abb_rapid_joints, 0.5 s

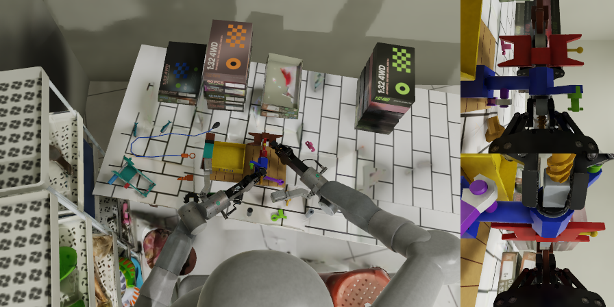R joints 64 43 -113 -73 -15 -3 -42, 564 -99 105, 71 71 -3, 1 3 100, 8. L joints -3 10 23 -87 -97 34 -3, 463 -56 105, 57 -82 -3, 2 -2 100, 18. Camera 68 54 1236, 38 -1 -93, 2 -100 2
T_ROB_R: MoveAbsJ [63.8,42.5,-112.7,-73.2,-15.3,-3.3,-41.8], vmax, fine, tool0;
T_ROB_R: g_MoveTo 7.9;
T_ROB_L: MoveAbsJ [-2.8,9.5,23.3,-87.0,-97.2,34.1,-3.1], vmax, fine, tool0;
T_ROB_L: g_MoveTo 17.7;

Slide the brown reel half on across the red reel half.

T_ROB_R: MoveAbsJ [64.3,41.7,-113.2,-70.9,-16.9,-6.9,-42.5], vmax, fine, tool0;
T_ROB_R: g_MoveTo 0.0;
T_ROB_L: MoveAbsJ [-2.9,9.5,23.2,-87.0,-97.1,33.9,-3.1], vmax, fine, tool0;
T_ROB_L: g_MoveTo 17.3;
